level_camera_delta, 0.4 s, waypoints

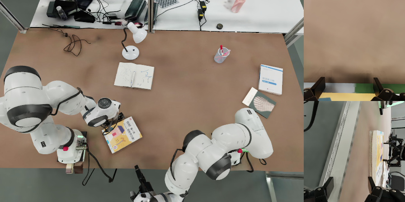R -71 1199 4, -40 42 81, -21 -91 37, 68. L -238 1203 307, 0 100 -4, 89 2 46, 89. Camera 1216, 2 93 37, 100 -2 0

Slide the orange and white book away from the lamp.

R498510497499501501501 L545504439502501499500
